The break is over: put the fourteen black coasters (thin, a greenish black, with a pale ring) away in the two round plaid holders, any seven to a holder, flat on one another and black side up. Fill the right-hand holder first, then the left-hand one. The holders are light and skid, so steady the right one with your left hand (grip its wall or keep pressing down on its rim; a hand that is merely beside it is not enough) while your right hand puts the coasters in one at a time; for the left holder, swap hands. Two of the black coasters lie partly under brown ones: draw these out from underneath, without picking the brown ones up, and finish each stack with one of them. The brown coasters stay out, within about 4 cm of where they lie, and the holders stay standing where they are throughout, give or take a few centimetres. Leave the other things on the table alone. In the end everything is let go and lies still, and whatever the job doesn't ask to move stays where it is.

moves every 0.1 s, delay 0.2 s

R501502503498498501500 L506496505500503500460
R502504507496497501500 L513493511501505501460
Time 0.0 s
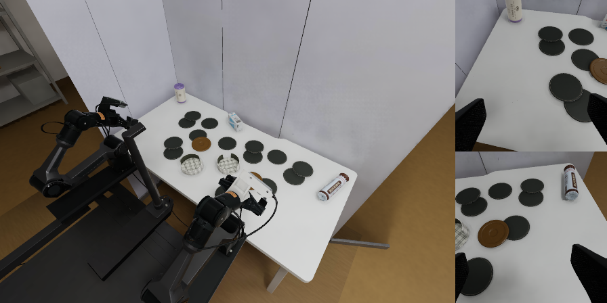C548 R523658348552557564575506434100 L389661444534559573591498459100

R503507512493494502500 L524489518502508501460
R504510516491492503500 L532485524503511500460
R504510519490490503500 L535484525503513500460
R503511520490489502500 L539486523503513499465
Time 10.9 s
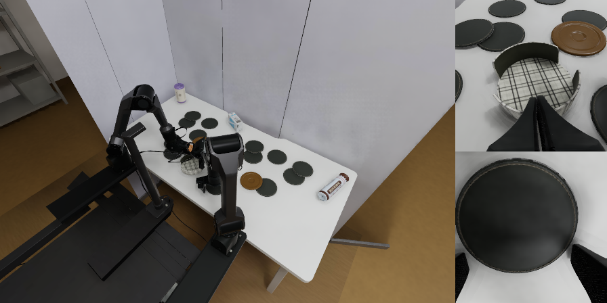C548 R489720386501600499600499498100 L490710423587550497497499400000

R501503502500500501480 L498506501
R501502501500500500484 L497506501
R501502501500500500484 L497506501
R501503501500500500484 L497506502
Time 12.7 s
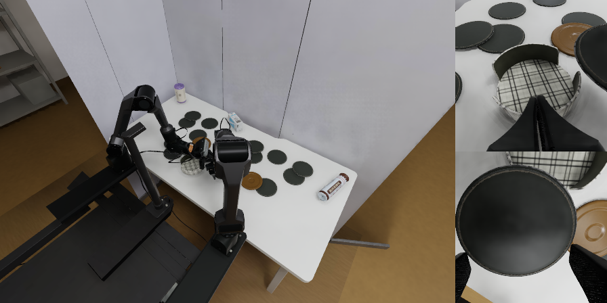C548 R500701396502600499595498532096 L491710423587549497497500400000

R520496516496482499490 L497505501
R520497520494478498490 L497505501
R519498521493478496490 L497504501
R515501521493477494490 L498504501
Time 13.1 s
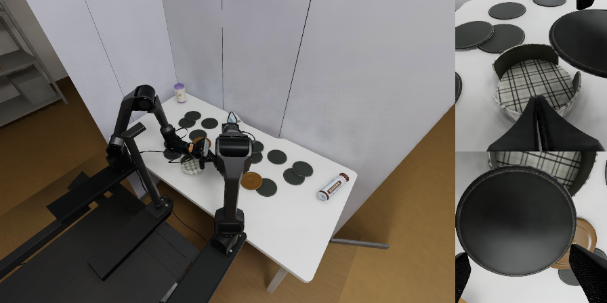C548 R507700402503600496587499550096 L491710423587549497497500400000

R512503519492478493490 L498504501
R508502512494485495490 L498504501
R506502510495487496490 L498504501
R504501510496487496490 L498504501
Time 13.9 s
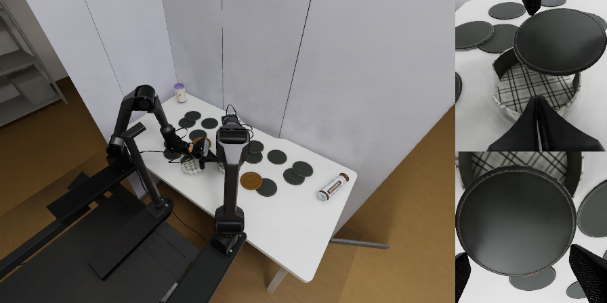C548 R514702412517598487563499577096 L491710423587549497497500400000

R503500508497491496490 L498503501
R503499507497492497490 L498503501
R502499504498494498490 L498503501
R501498501499496499490 L498503501
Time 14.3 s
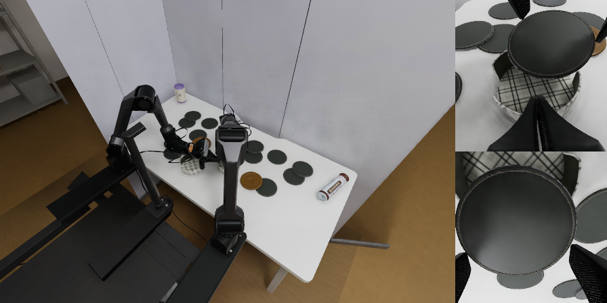C548 R515703415522597486556499583096 L491710423587549497497500400000

R500498500 L498503501
R500498500 L499502500
R500498500 L499502500
R499498500
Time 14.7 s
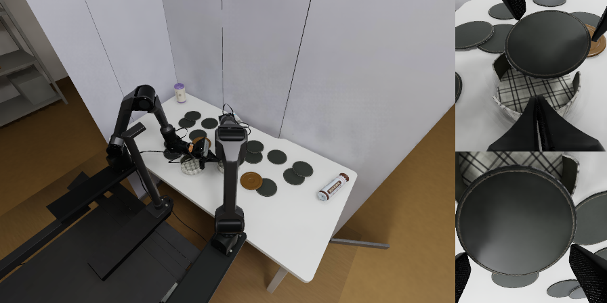C548 R515704416524596486553499585096 L491710423587549497497500400000

R499498500
R500498500
R500498500
R500498500
R500498500
R500498500
R500498500
R500498499
R496503502499500499490 L499500499
R492508505499500497490 L499498499
R489512507498500497490
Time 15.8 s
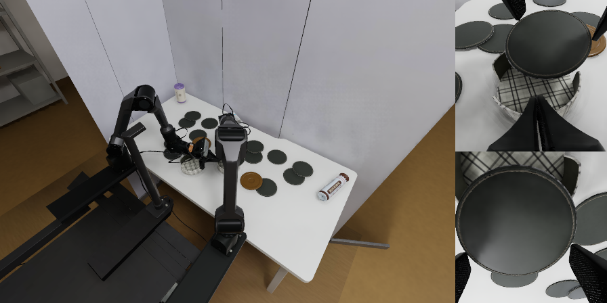C548 R515703416524596486552500585096 L491710423587549497497500400000

R488515507498501496490
R489512506499501497490
R490509506
R491505505
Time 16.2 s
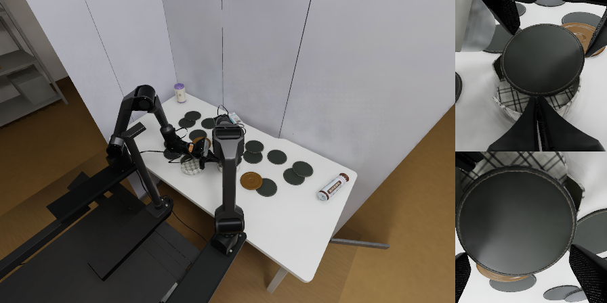C548 R512707418527595484550500586096 L491710423587549497497500400000

R492503505
R494502504
R495502503
R497502501
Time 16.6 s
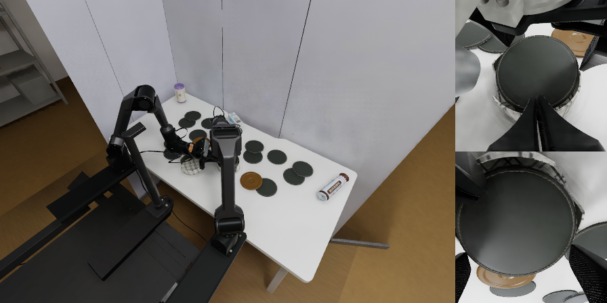C548 R509709420529595484550499587096 L491710423587549497497500400000

R498501500
R499501499500502500514
hold
hold
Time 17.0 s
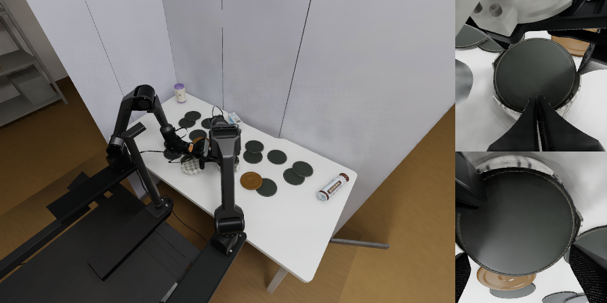C548 R508710421529594484550499587096 L491710423587550498497500400000

hold
hold
hold
R505495496501501503500
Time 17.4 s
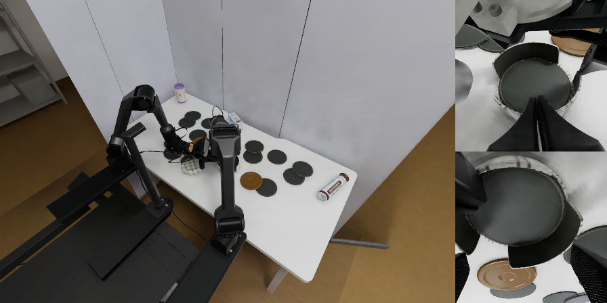C548 R508710421529594484550499586099 L491710423587550498497500400000

R511489493502501505500
R522485492505502508500
R533484495507504510500
R533487499508504510500
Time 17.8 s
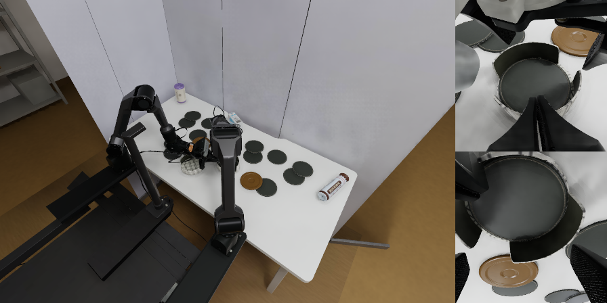C548 R510708419527595484552500586099 L491710423587550498497500400000

R535493504508506510500
R536498508508507510500
R538500510509508510500
R528499511508506507500
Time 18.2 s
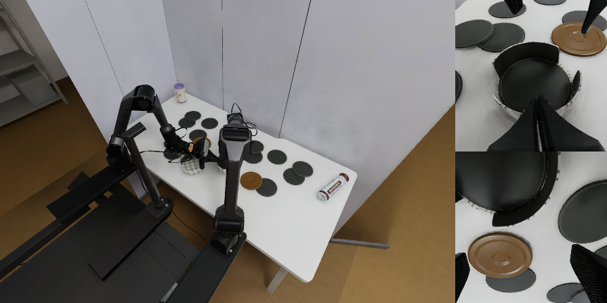C548 R522704417516598487558501581099 L491710423587550498497500400000

R529500512508506506500
R533503513508507506500
R538504514509508507500
R530503511507506505500
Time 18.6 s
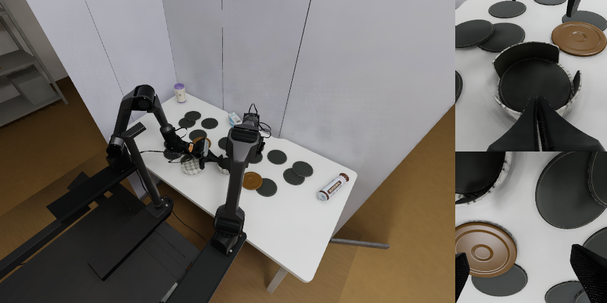C548 R532704419507599492565501576099 L491710423587550498497500400000

R531503511506506503500
R534504512506507503500
R539505513507508504500
R530503508505506503500
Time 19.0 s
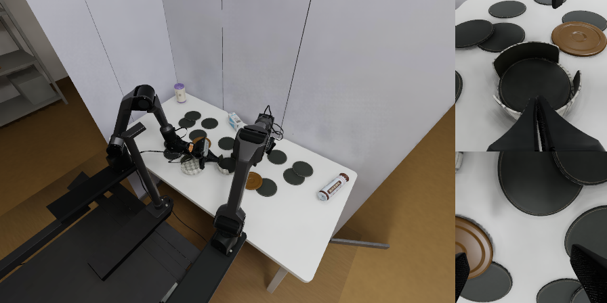C548 R543706422502600497572501569099 L491710423587550498497500400000

R531503508505506502500
R533504509504507502500
R534505509504507502500
R530504506503507502500
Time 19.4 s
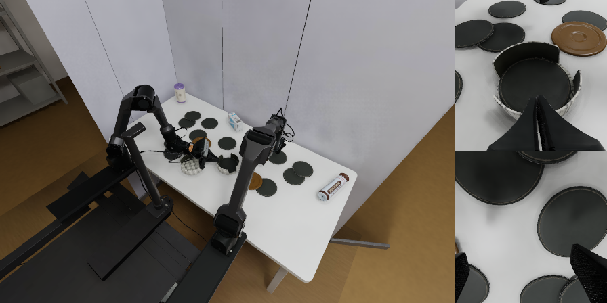C548 R555708425500600502578499563099 L491710423587550498497500400000

R525504504502505502500
R520503504502504502500
R516502504502504502500
R514501503502503501500
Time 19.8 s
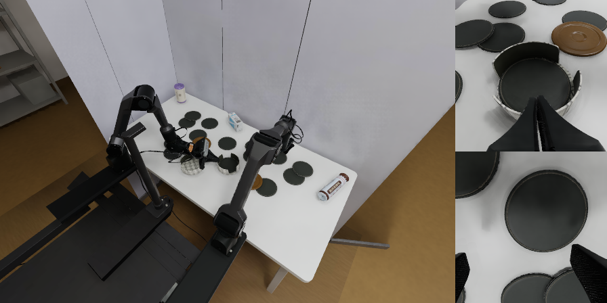C548 R564710427499600504582499557099 L491710423587550498497500400000

R511500502502502501500
R510500502502502501500
R510500502502502501500
R510500503502502501500
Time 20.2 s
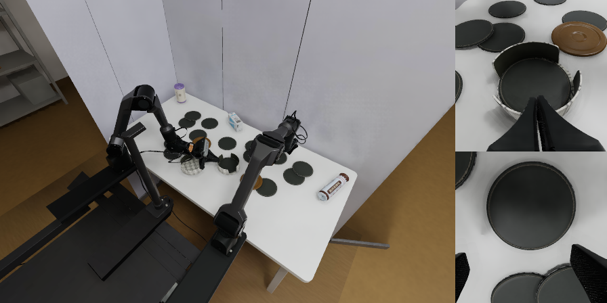C548 R568711428498600505584499554099 L491710423587550498497500400000

R510500503502502501500
R507500502
R504499501
R502499500
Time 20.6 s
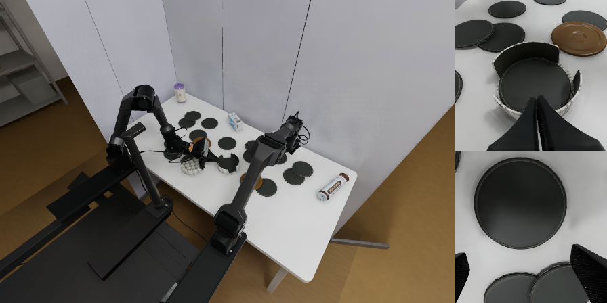C548 R571712429498600506585499552099 L491710423587550498497500400000

R501498501
R501498501
R501498501
R501499501
R501498501
R501498501
R501498501
R501499501
R501498501
R502498500
R502499500
R502499500
